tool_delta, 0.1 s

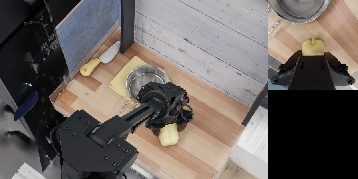R 71 830 333, 1 100 1, 99 -1 17, 39. Camera 866, 0 89 45, 100 0 0

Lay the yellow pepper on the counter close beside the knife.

R500500494500499500493
